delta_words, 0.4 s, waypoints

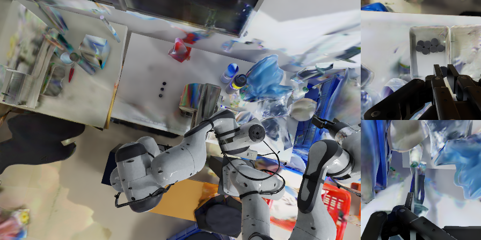R 642 952 82, 8 87 48, -98 -1 18, 88. L 290 1135 11, 0 100 -1, -98 1 18, 14. Camera 1326, 0 100 8, 100 0 0

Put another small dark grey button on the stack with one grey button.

R right 0 L left 31 up 106 away 59 tipaway 0 close 14
